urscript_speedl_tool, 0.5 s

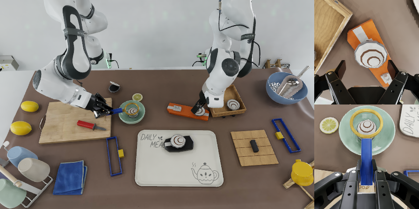R -218 800 535, 60 79 14, 24 0 -97, 20. L 217 846 591, -16 97 15, -67 1 -74, 85. Camera 891, 1 81 58, 100 -1 0

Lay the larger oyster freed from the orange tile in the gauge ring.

speedl(in_tool([0.000, 0.000, 0.000, 0.00, 0.00, 0.00]), a=5) # right
rq_move(254) # right
speedl(in_tool([0.001, 0.001, 0.000, 0.00, 0.00, 0.00]), a=5) # left
rq_move(9) # left
